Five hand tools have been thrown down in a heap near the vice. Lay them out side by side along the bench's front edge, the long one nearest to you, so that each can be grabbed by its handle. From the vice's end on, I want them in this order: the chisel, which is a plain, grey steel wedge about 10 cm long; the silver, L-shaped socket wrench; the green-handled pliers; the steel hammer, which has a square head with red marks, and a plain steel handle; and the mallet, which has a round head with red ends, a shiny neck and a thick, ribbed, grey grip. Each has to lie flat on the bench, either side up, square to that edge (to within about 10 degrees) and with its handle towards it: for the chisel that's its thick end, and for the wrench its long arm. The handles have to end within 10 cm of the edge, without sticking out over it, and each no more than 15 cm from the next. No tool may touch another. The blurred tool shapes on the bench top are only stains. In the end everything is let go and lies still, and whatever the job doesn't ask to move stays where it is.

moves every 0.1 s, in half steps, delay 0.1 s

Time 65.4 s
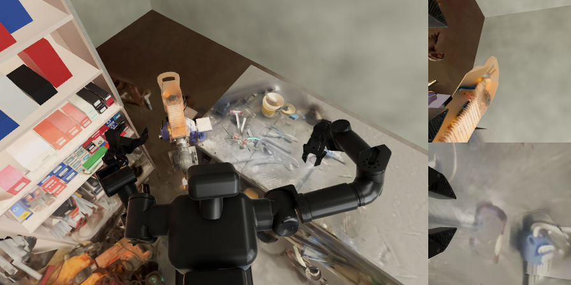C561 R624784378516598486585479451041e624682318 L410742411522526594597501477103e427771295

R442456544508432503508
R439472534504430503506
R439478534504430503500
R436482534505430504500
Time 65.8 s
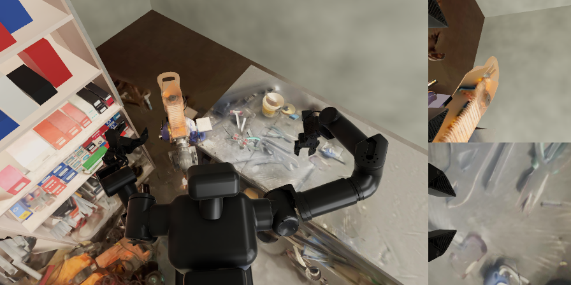C561 R613775386518598500598482497047e621676323 L410742411522526594597501477103e427771295

R435486532503430505500
R435486532503430505500
R433486531503430505500
R432488529501428506500
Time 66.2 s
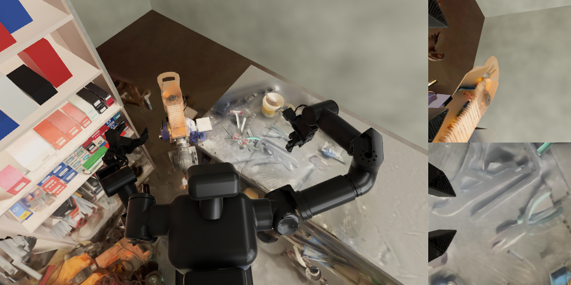C561 R600772395512599512584484551048e620675326 L410742411522526594597501477103e427771295

R434488526501428506500
R433488524501428506500
R435490523499430507500e495478496
R442490524498432505500
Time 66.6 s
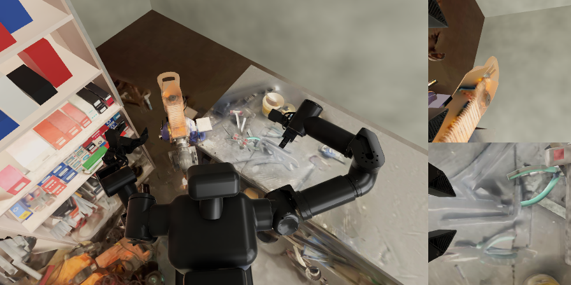C561 R588770401501599516553486584048e619675326 L410742411522526594597501477103e427771295

R449488523497432504500
R447490524497432504500
R450490529496432502500
R451492528495432503500
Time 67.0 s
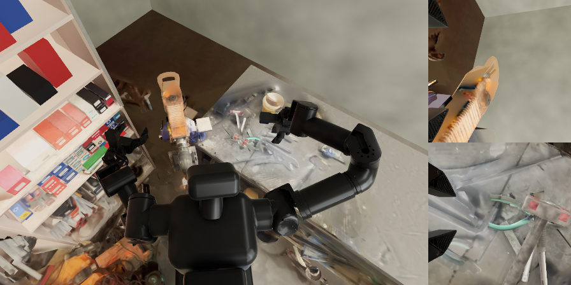C561 R575767406490599512504488599048e617671329 L410742411522526594597501477103e427771295

R452492530495432503500
R451492531496432502500
R447494532496432500500
R445496533494432501500
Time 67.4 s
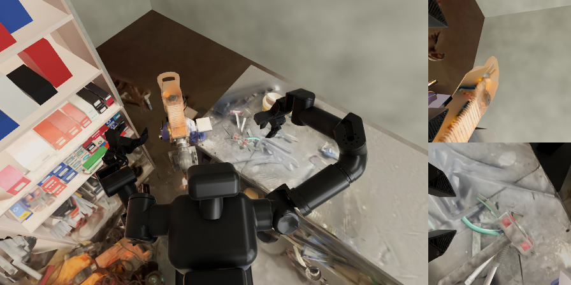C561 R564765412484599502453491588048e609670339 L410742411522526594597501477103e427771295

R443498537496432500500e429534585
R441504538495436498500
R436508536495440498500
R447520532497462499500
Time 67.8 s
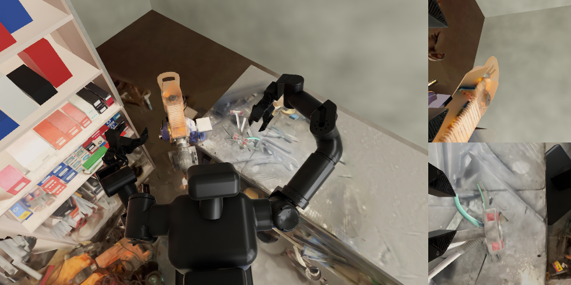C561 R552763418486599490417494555048e595676355 L410742411522526594597501477103e427771295

R459528526498484501500
R481518512
R493506504
hold
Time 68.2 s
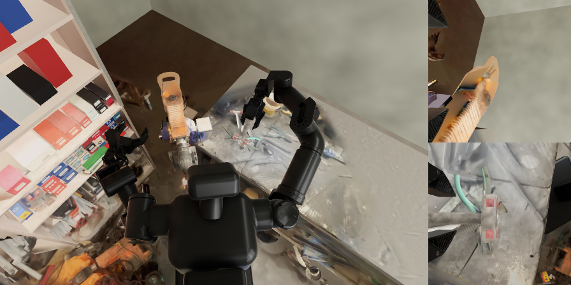C561 R546767422488598488410494544048e584683363 L410742411522526594597501477103e427771295

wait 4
R490516498503502505500
R482532496505504509500
R485550490
R492564489
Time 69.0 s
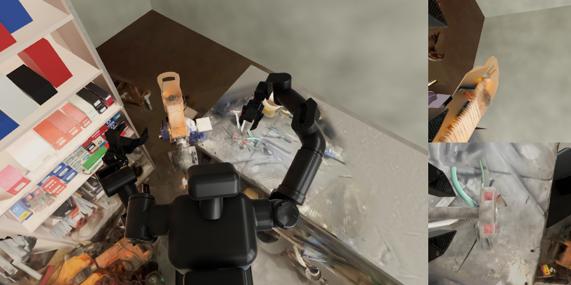C561 R543771423484598490411490545048e585684362 L410742411522526594597501477103e427771295

R494562489
R493552490
R494538494
R497528495
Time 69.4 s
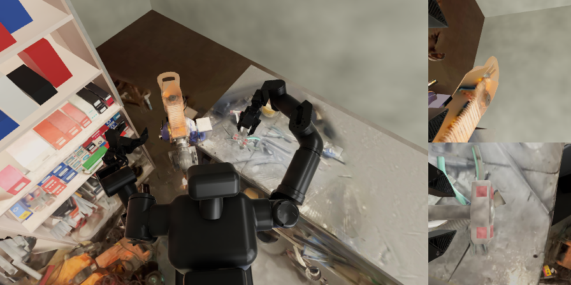C561 R541782421483598490411490545048e584687363 L410742411522526594597501477103e427771295

R501514497500500500460
R502506499500500500460
R503502501500500500462
R503502501500500500478
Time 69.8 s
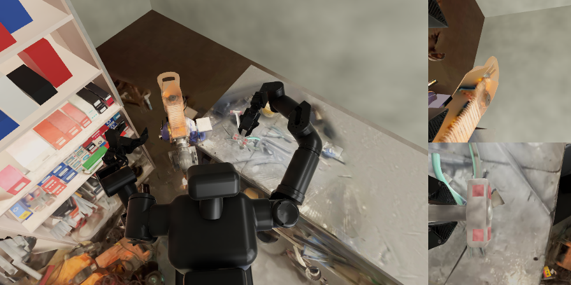C561 R541784421483598490411490545023e584689364 L410742411522526594597501477103e427771295

R502502499500500500478
R502502499500500500478
R502486499
R502472499
R499438503
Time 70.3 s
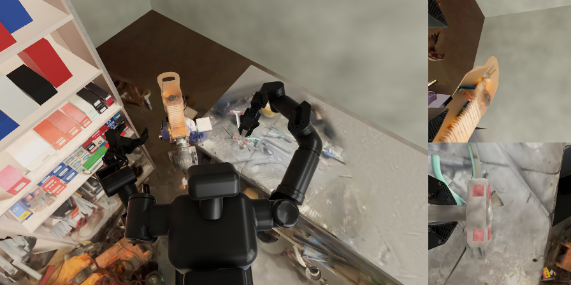C561 R541783420484598489411490545023e584688363 L410742411522526594597501477103e427771295

R497410508
R506416506
R513434500
R511464499
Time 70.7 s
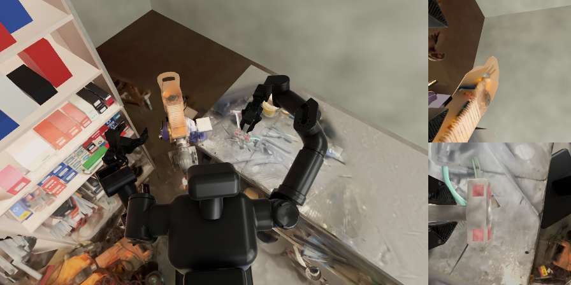C561 R542770419484598489411491545023e587682361 L410742411522526594597501477103e427771295

R502484504
R499492503
R499492503
R499492503
R499492503
R500494504
R498494505
R498494505
R497494504
R499494503
R499494503
R499494503
R510480497502506499490
R521466489502512499490
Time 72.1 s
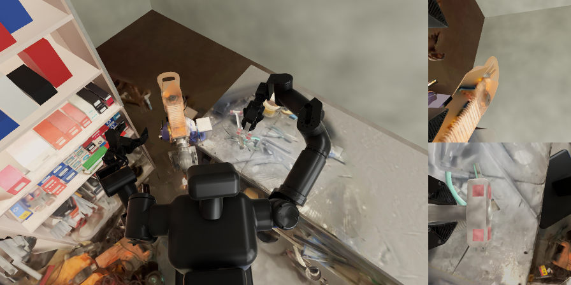C561 R544767419484598489412491546023e590679359 L410742411522526594597501477103e427771295

R535466484504534498490
R542474480503556496490
R542480476503564496490
R536484479503564496490
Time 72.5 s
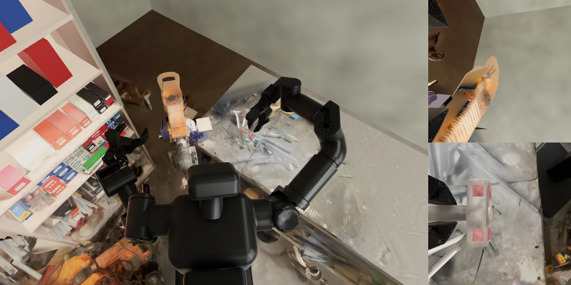C561 R551763415484599495429492570023e599672350 L410742411522526594597501477103e427771295

R536488479503564496490
R534490480502566495490
R534492480502566495490
R534494482502564495490e518494475
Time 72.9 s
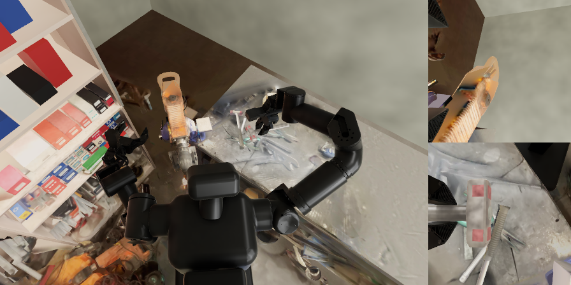C561 R559763411487599502472494596023e607667340 L410742411522526594597501477103e427771295

R534496482500564496490e512500485
R528496485498564496490
R529496487500564496490
R530498489500564496490
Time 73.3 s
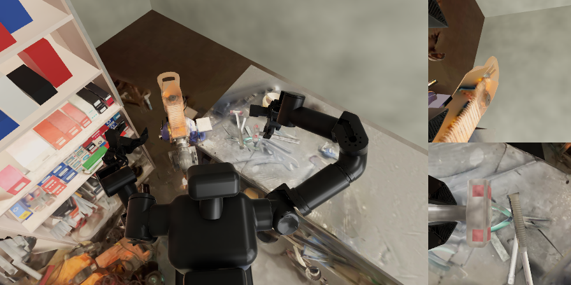C561 R567763406493600506528496596023e609667337 L410742411522526594597501477103e427771295

R530500484496564497490
R536500488498566496490
R539502488499566498490
R540504486497566499490
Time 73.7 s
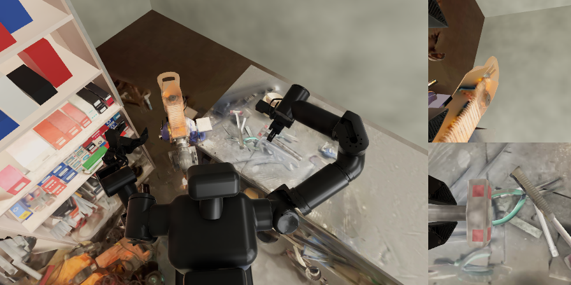C561 R573764401497600505565498576023e609669338 L410742411522526594597501477103e427771295

R546504485496568500490
R551506485496568500490
R560508482497568499490e517488468
R565508477497568499490e522488457
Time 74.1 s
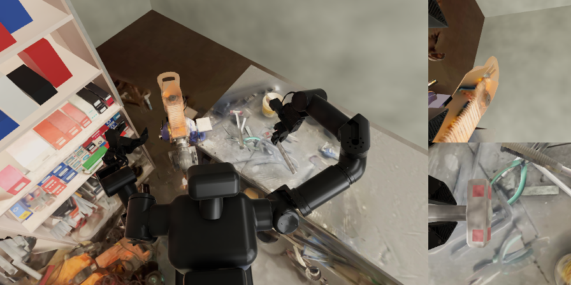C561 R580766397498600503593501535023e612672336 L410742411522526594597501477103e427771295

R573508471495568498490
R574512465496568500490
R588516456498566501490
R594520446498564505490
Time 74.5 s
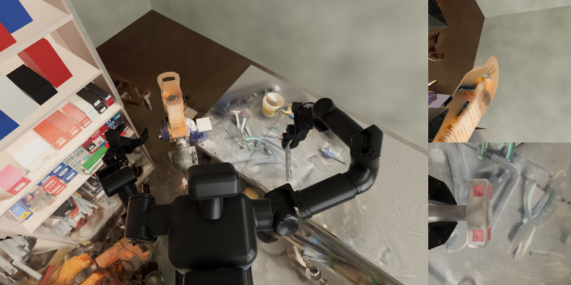C561 R595769390499600500599501486023e619673324 L410742411522526594597501477103e427771295

R594526446501554506490
R588528449503542505490
R579534461503534505490
R589542458503530501490
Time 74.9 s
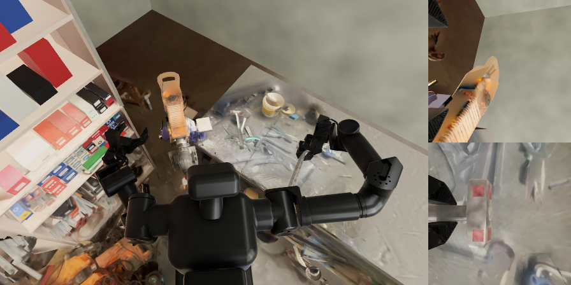C561 R614776378495600500587505450023e627683307 L410742411522526594597501477103e427771295

R570552465499522498490
R539556475497514499490
R517552489500506500490
R505548493
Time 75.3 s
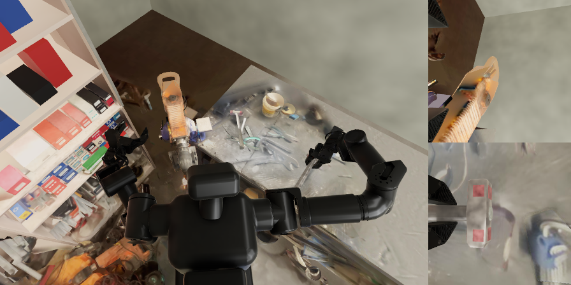C561 R624786374496600500581504441023e628681305 L410742411522526594597501477103e427771295

R499536498
R499526498
R503512501500500500520
R503502501500500500520
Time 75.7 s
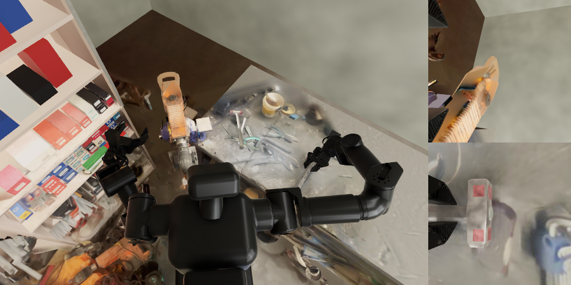C561 R625793373496600500581504441024e628685305 L410742411522526594597501477103e427771295

R500498500500500500517
R498502496498500501508
R501502497
hold
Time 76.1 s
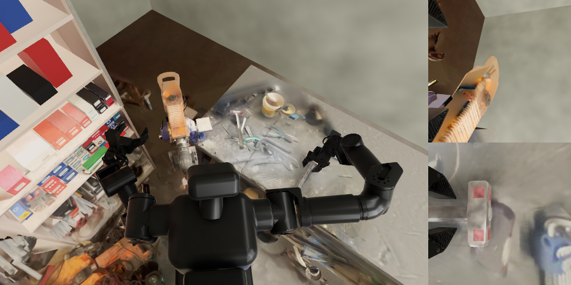C561 R625793374495600501580504441041e628685305 L410742411522526594597501477103e427771295

hold
R500502496
R500502496
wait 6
R500478500
R502454499
R485434519503494496500
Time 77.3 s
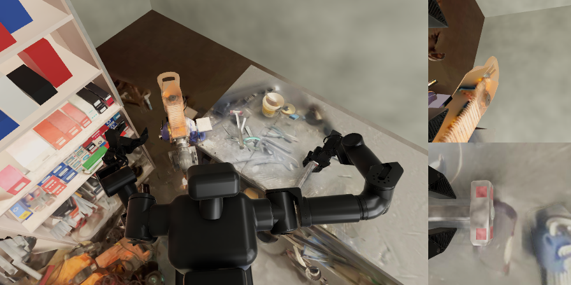C561 R625790373495600499580504441042e628684305 L410742411522526594597501477103e427771295

R462424536504490495500
R423440563506480499500
R402460579507474496500
R378482587509474500500
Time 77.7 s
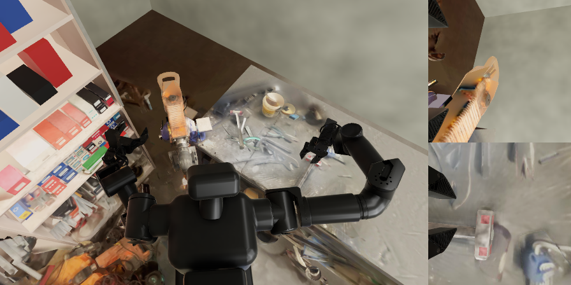C561 R616778381500600500586500449042e627686307 L410742411522526594597501477103e427771295

R373488590510474502500
R349478616514468504500e454594610
R350464627515464499500e448526629
R353466625513464495500e440502636
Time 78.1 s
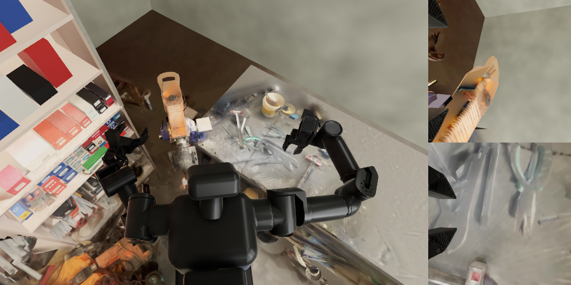C561 R596778394499600503593502463042e623713319 L410742411522526594597501477103e427771295

R355466620513464495500e431494634
R367468609513466495500
R383474596512472496500
R387482589508474498500
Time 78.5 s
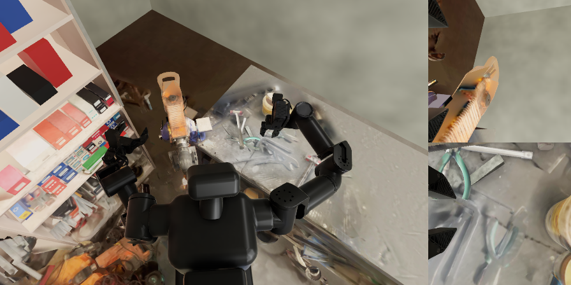C561 R569774415501599510599501486042e609714342 L410742411522526594597501477103e427771295

R386484588509474500500
R388492584507476501500e397468579
R394500578505480502500e391458571
R433504558505490497500
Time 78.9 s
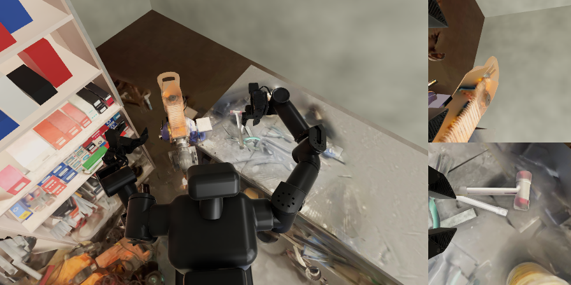C561 R546774432498599515600501505042e590712359 L410742411522526594597501477103e427771295

R455512535
R482510517
R491500505e491488505
R499496503
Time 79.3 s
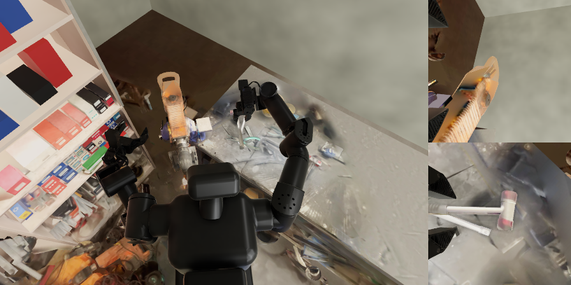C561 R538776438499599516600500507042e579709365 L410742411522526594597501477103e427771295

R504496503
R502496504
R499496503
R499496503
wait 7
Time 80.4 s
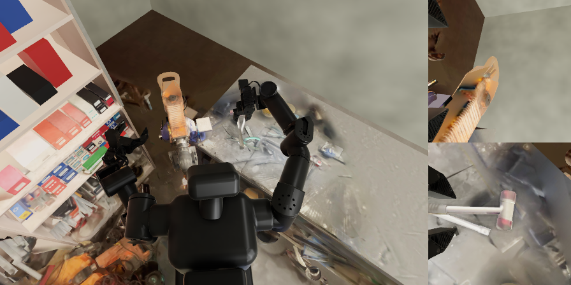C561 R538775438499599517600500507042e577707365 L410742411522526594597501477103e427771295

hold
R493512508491498500500
R485524515481498499500
R488538515485502497500
R495546512492504497500e372466511
R504544507
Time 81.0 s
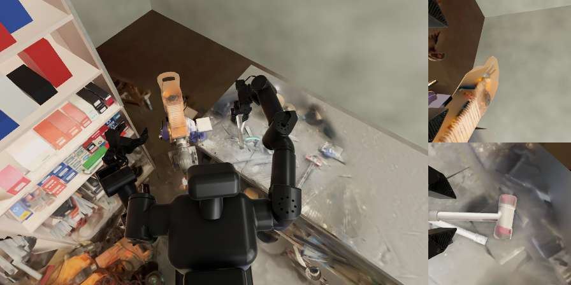C561 R538783442503600509600496508042e557701370 L410742411522526594597501477103e427771295

R479552495493502508500e449510498
R502544495e465514498
R483526493494500506500
R506516499496500497460
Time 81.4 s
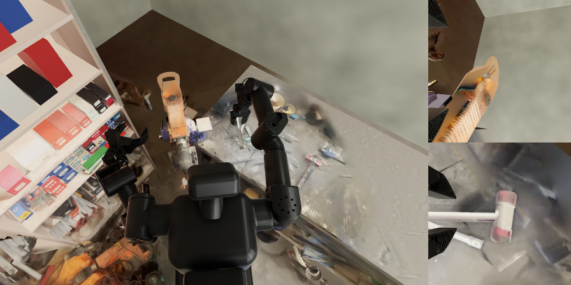C561 R535790441498600508600501508042e549701370 L410742411522526594597501477103e427771295

R507504501496500497460e504510500
R503502501497500499468e507510501
R500500500497500499481e507510501
R501500502497500499481e507510501
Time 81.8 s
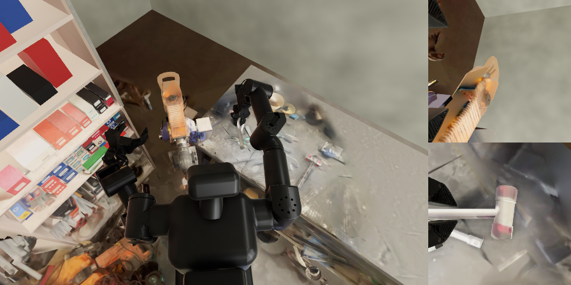C561 R534791441498600508600502507020e547701369 L410742411522526594597501477103e427771295

R511502503498498496481
R515492503
R510480502
R504456503e514484501
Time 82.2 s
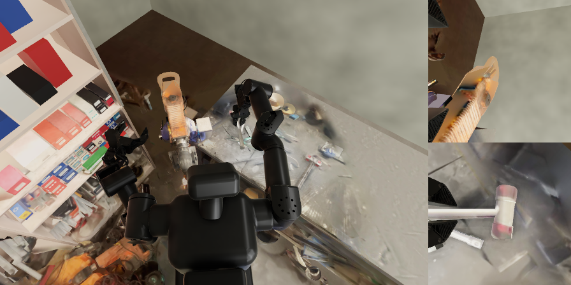C561 R536791441499600507600500508020e547701369 L410742411522526594597501477103e427771295

R502440504e519476501
R516448501
R524460494
R513478495
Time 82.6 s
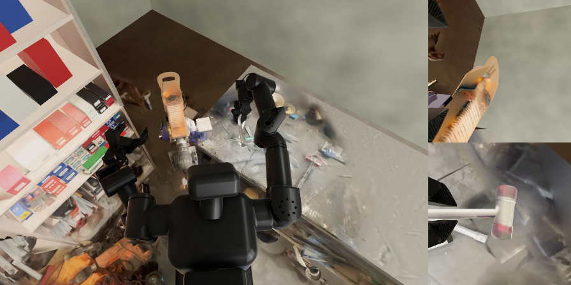C561 R537781440500600506600499508020e550698370 L410742411522526594597501477103e427771295

R503488501e519498501
R496494500e514500501
R504500500
R494500497
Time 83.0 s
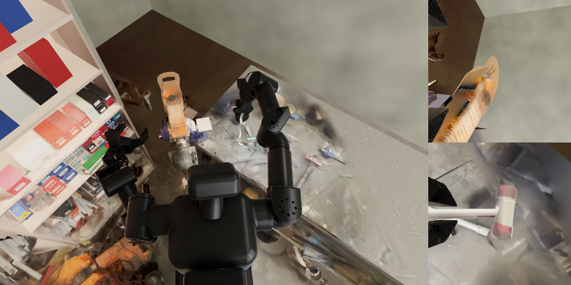C561 R538779440501600506600499508020e552697370 L410742411522526594597501477103e427771295

R492500497e491496500
Re482494500
R475498495498502510490e482492500
R465498494498502513490e484494499
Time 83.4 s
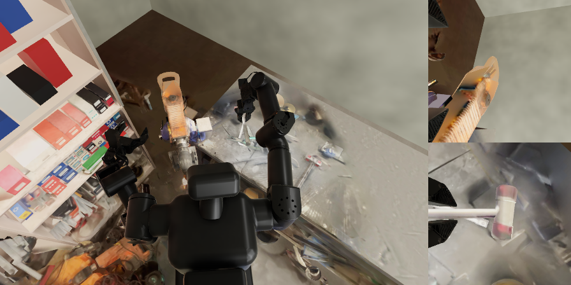C561 R541780440504600507600495508020e554698370 L410742411522526594597501477103e427771295

R478496496500500509490e487496500
R493498499e487496500
Re484494499
R496498500e478488500
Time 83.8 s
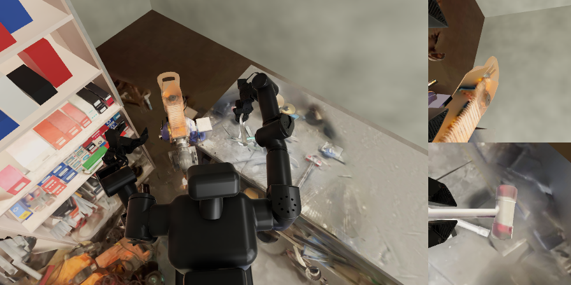C561 R538780440500600507600500507020e555698370 L410742411522526594597501477103e427771295

R497496499e475486500
Re475486500
Re475484500
Re473484501
